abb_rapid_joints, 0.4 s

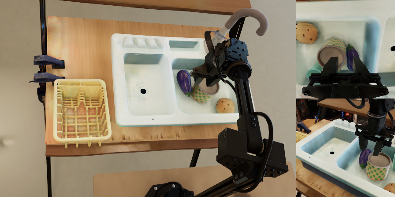R joints -20 5 9 0 73 -16, 306 -114 112, 0 1 -100, 8 100 1, 29. Camera 11 253 757, 35 -29 -89, -15 -96 25
MoveAbsJ [-19.8,5.4,8.9,0.2,72.7,-16.1], vmax, fine, tool0;
g_MoveTo 28.8;

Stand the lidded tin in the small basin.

MoveAbsJ [-20.3,5.9,8.1,0.1,73.8,-17.0], vmax, fine, tool0;
g_MoveTo 28.4;
